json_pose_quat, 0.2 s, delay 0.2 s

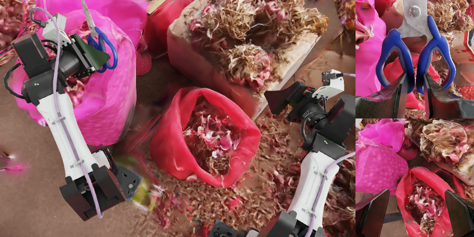R 384 -121 518, 61 70 -36, 45 -69 -57, 86. L 236 338 568, 90 -6 -44, 27 -70 66, 22. Camera -68 -54 1385, 29 16 -94, 48 -88 0
{"right": {"position": [0.384, -0.121, 0.518], "rotation": [0.387, -0.822, -0.083, -0.410], "gripper": 0.086}, "left": {"position": [0.236, 0.338, 0.568], "rotation": [0.231, 0.787, 0.314, 0.478], "gripper": 0.022}}

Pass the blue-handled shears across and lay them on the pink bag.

{"right": {"position": [0.381, -0.144, 0.540], "rotation": [0.281, -0.824, -0.172, -0.461], "gripper": 0.087}, "left": {"position": [0.196, 0.395, 0.559], "rotation": [0.122, 0.823, 0.304, 0.464], "gripper": 0.000}}
